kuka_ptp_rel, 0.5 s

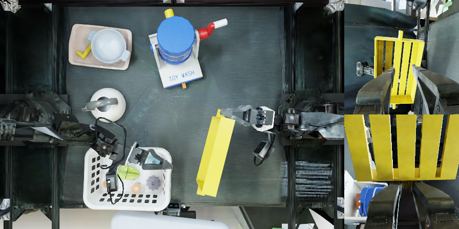R joints 1 -28 74 11 -48 -97, 21 -130 230, 10 100 0, 0 0 100, 8. L joints -9 -4 48 24 -43 65, -122 21 234, -42 -91 -7, -11 13 -99, 26. Camera 8 16 870, 1 -1 -100, 0 -100 1

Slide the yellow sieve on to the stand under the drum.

R: GRIP(0.0)
L: PTP_REL {A1 -1.95, A2 6.89, A3 -5.74, A4 0.10, A5 -2.87, A6 5.98}
L: GRIP(26.9)
